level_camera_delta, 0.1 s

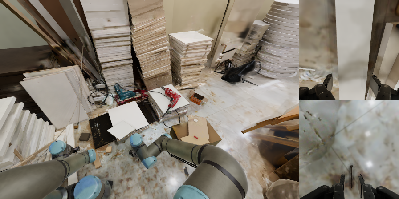R -68 951 302, 0 100 0, 98 0 -19, 27. L -600 946 332, -29 93 23, -88 -17 -45, 70. Camera 987, 1 71 70, 100 -2 0

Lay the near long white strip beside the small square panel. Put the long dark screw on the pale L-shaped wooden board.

R501516499500500500500 L496512504500499501499
